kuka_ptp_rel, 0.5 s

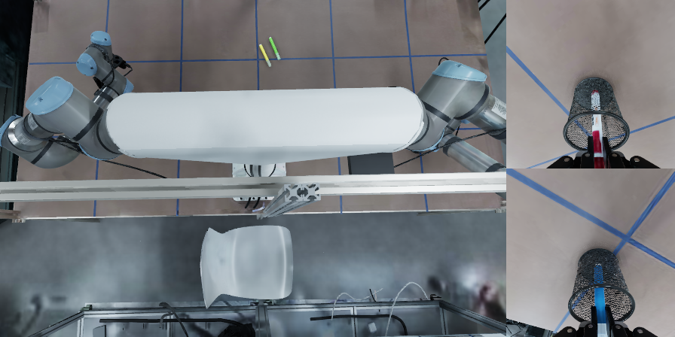R joints 47 -130 113 -73 128 5, 117 -785 113, -44 -24 -86, 48 -88 0, 14. L joints -63 -90 -99 -69 -127 18, 377 709 118, -43 26 -87, -52 -86 0, 14. Camera -269 26 1637, 18 0 -98, -3 -100 -1

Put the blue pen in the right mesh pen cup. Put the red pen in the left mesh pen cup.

R: PTP_REL {A1 -0.59, A2 0.34, A3 -0.76, A4 0.89, A5 -0.01, A6 0.76}
R: GRIP(0.1)
L: PTP_REL {A1 0.27, A2 -0.17, A3 0.60, A4 -0.63, A5 -0.05, A6 -0.33}
L: GRIP(0.2)
